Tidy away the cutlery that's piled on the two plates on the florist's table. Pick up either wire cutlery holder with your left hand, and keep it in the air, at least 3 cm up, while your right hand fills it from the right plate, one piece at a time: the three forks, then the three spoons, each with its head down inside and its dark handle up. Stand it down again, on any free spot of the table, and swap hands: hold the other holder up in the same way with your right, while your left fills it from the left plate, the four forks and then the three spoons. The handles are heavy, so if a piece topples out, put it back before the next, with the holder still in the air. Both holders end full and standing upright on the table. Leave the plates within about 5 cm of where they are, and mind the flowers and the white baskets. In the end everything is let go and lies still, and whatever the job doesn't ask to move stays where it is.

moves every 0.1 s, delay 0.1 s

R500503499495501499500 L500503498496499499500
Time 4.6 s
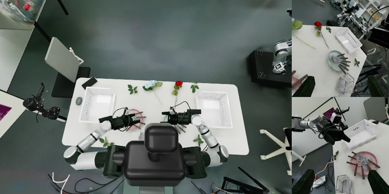C570 R531762305403524508519547586086e621755244 L486776309588533533547439436086e395735240

R500505498491502499500 L500507497491499499500
R501511495480505497460 L501515493481498498500
R502517492470507495460 L501521490473496496500
R503522489464509493460 L501529486466494497500
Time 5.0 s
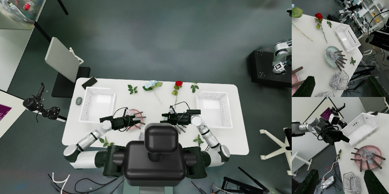C570 R531766304404529508525565571063e623753244 L486780307589536529546425452086e395734243

R503524489459511493472 L501534484461493498500
R504524489459512492485 L500535483460492500500
R505524490460513491495 L499535482460492501500
R507524491461515491500 L497534482460490503500
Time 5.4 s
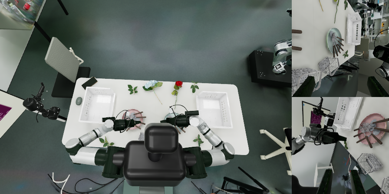C570 R533775299409541503541590516027e628745247 L487794300587547515546412507086e395731251

R507523491461517490500 L497534482461489506500
R508523491462519489500 L495535481462489508500
R508522491463519489500 L495534481462488509500
R508522491464521489500 L494534481463486512500
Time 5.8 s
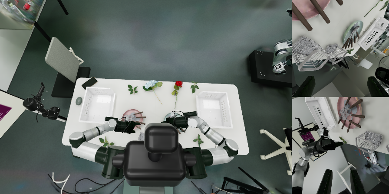C570 R536785295416554498548574452027e631739250 L485808292581559499546437563086e398731260

R509522493465522489500 L493533481465486514500
R510521492466523489500 L493528483470487513500
R511521493467525488500 L494524485474489512500
R512520493468526487500 L495516490483493509500
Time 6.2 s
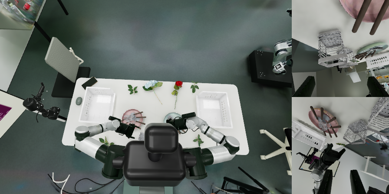C570 R539794292424565495530528409027e632734254 L482821284571568483536485592086e402732269

R512519493468527487500 L497510494490496505500
R512518493470528487500 L499504497495498502500
R513518494472528486500
R514517493473529486500
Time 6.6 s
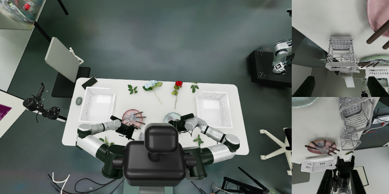C570 R545802289435575492489479403027e632732256 L481824282567570478531500595086e404733272

R514517494474531486500
R514517493475532486500
R514516494476533486500
R514515494477534486500
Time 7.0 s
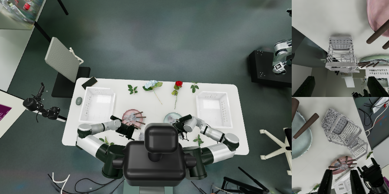C570 R551810287447584489440453435027e631733257 L481824282567570478532500595086e404733272

R515514494479535485500
R514513494482531486500
R512511493484528488500
R508508496490519492500
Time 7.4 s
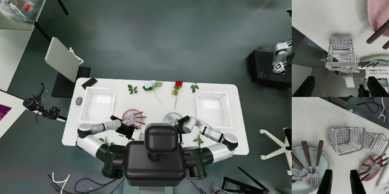C570 R557815285459590486411457488027e631734257 L481824282567570477532500595086e404733272

R506505498494511495500
R503502499497506498500
hold
hold
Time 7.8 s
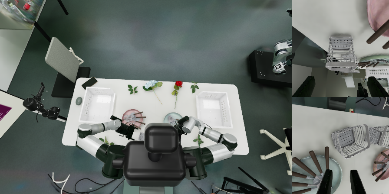C570 R559817284462591485407462505027e630736257 L481824282567570477532500595086e404733272

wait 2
L503502499
L506503498
L512506496
L516508495
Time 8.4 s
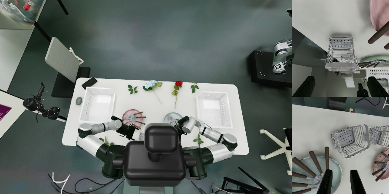C570 R559817284462591485408462505027e630736257 L483826281567571477531500595086e405734273

L521511492
L523514492501501500500
L522516492
L520516493
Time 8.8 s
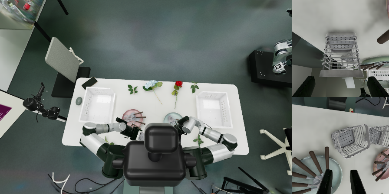C570 R559817284462591485408462505027e630736257 L491831278567571477532500595086e409739276

L516513495
L513510496
L507506499
L503503499
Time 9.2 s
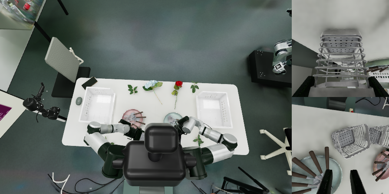C570 R559817284462591485408462505027e630736257 L497835276567571477532500595086e414744278

L501502501500500500460
L501501500500500500460
L500500500500500500460
L500500500500500500460
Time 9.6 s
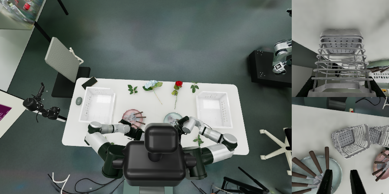C570 R559817284462591485408462505027e630736257 L498836276567571477533500595077e415745278

L500500501500500500460
hold
R500509499 L500497500
R500517498 L500493500
R500532496499499500500 L502483504500499500490
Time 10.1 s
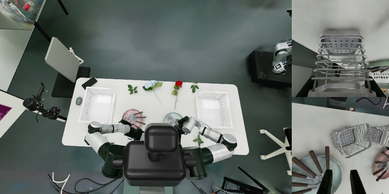C570 R559819284462591485407462505027e630737256 L498835276567571477533500595077e415744279

R500543496 L504475509499498500490
R499537495 L509469518498496501490
R499526496 L513468525497493501490
R499513498 L518471533496492501490
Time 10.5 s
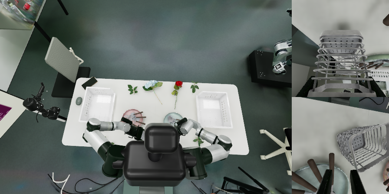C570 R560833283462591485407462504027e626745255 L501825280567571478527504596077e415737283

R499504498 L519475537494491501490
L522483541494491501490
L524489543494489500490
L525499543494489500490
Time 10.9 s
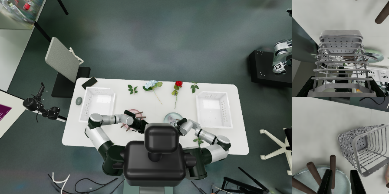C570 R560835282462591485407462504027e625746255 L508817295569570481513514598077e420733290

L524507542493489500490
L521513537494490500490
L518516532495492500490
L512513520496495500490
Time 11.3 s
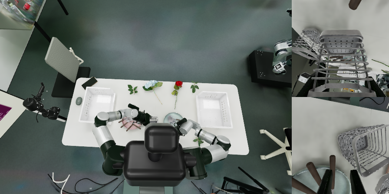C570 R559835282462591485407462504027e625747255 L517821311571569484499523597077e429738294

L508508514498496499490
L504503506
L502500502
hold
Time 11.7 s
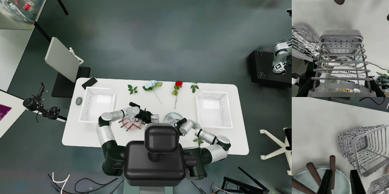C570 R559835282462591484407462504027e625747255 L520824316571569486495526597077e435742294

hold
R502504501
R503507501
R503514501
R503519501
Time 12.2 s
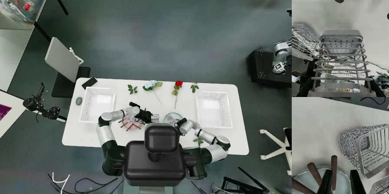C570 R560837283462591485407463504027e625748254 L520824316572568486495526597077e435742294

R502522499
R500522499
R498518498
R496514499
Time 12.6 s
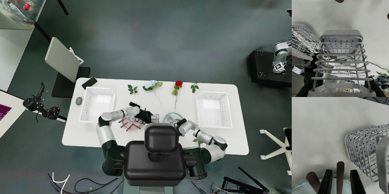C570 R561845283462591484407462504027e622752254 L520824316572568486495526597077e435742294

R497509499
R498505499
R500502500500500500473
R500501500500500500473
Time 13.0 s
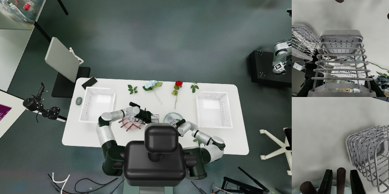C570 R559848282462591484407462504027e620754254 L520824316572568486495526597077e435742294

R501496499500500500486
R501490497500500500487
R504478497502496498487
R507470499503492497487
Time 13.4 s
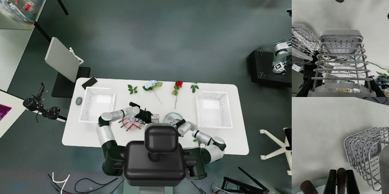C570 R559845281463591484407463503013e621753254 L520824316572568486495526597077e435742294

R514466510506482495490
R520466521509473492490
R522468536513465489490
R524471544515460488490
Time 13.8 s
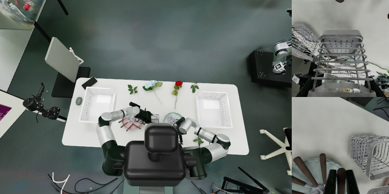C570 R566833285477596483408473471013e625745259 L520824316572568486495526597077e435742294

R521470551516460487490
R520469554516460486490
R514467556517460486490
R511466558518462485490
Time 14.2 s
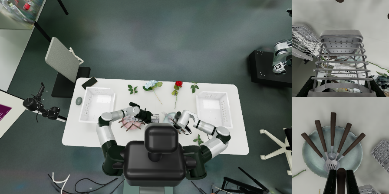C570 R575821305503600499440501420013e623738270 L520824316572568486495526597077e435742294

R504465557518462485490
R499463557519462485490
R490462554520463485490
R484461550520463484490
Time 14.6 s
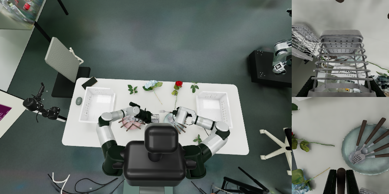C570 R577807328517593531495533406013e621733277 L520824316572568486495526597077e435742294

R475461543520463483490
R468461539521464484490
R458462529521464484490
R454463521521465483490
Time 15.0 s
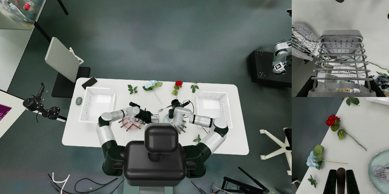C570 R566791346512574566552552432013e618731282 L520824316572568486495526597077e435742294

R446466509522465483490
R443468501523465483490
R439476488521467483490
R439481481521469483490
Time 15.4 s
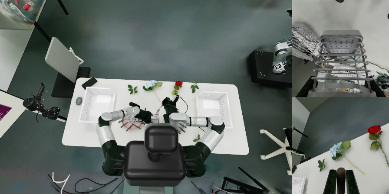C570 R545777349489548587588546486013e614732286 L520824316572568486495526597077e435742294

R449493480517475487490
R462502482512481491490
R480509489506490494490
R492511495502496497490
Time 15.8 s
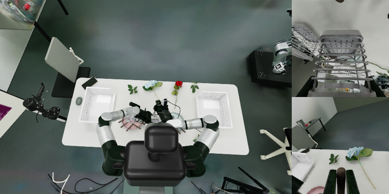C570 R526774342466531589592529525013e609737287 L520824316572568486495526597077e435742294

R498507499
R499503500
hold
hold
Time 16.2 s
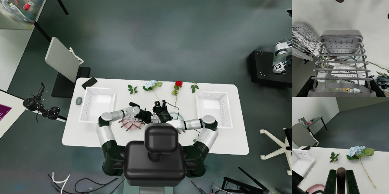C570 R524776342465531588592527527013e608739287 L520824316572568486495526597077e435742294

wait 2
R500503499
R499506498
R498514495
R496521492
R495529488
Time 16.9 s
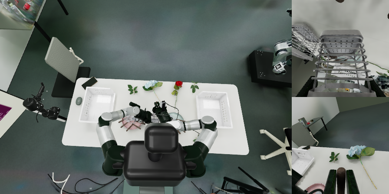C570 R524779341465530589592526528013e607741286 L520824316572568486495526597077e435742294

R494533486
R495534486
R495532487
R496525490
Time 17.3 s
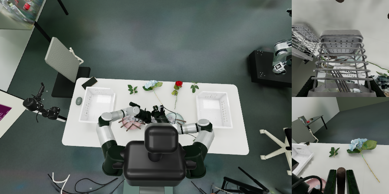C570 R522792336465530589592526528013e604750282 L520824316572568486495526597077e435742294

R496520492
R498512496
R499506497
R500502499500500500514
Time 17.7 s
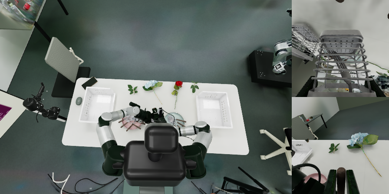C570 R520798333465531588592526528013e602754280 L520824316572568486495526597077e435742294

R500501499500500500513
R500501500500500500511
hold
hold
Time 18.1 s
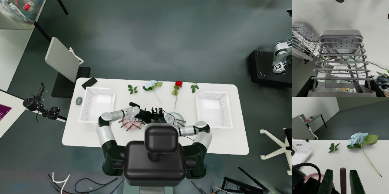C570 R520799333465531588592526528025e602754279 L520824316572568486495526596077e435742294

hold
hold
R502498496
R504496493
R513493488498502499500
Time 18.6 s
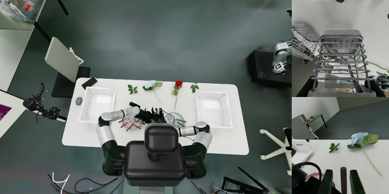C570 R520798332465531588592527528026e603754279 L520824316572568486495526596077e435742294

R522492485497503498500
R538496487491508497500
R551501490486512495500
R561505495482518495500
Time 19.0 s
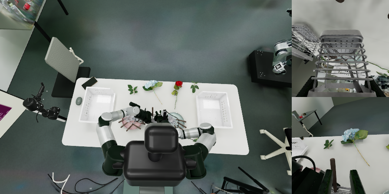C570 R532797326473541587595525518026e609751276 L520824316572568486495526596077e435742294

R567511498479523495500
R565514497479528497500
R561516495478531499500
R553519491479534503500
